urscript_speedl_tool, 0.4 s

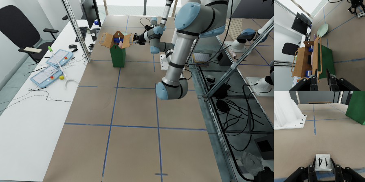R 210 978 1481, -12 64 -76, -99 0 16, 46. L -13 678 1047, -59 61 53, 70 71 -4, 29. Camera 996, 1 83 57, 100 -1 0

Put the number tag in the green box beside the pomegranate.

speedl(in_tool([0.031, -0.001, -0.007, 0.01, -0.73, 0.01]), a=5) # right
rq_move(239) # right
speedl(in_tool([0.000, 0.000, 0.000, 0.00, 0.00, 0.00]), a=5) # left
rq_move(171) # left
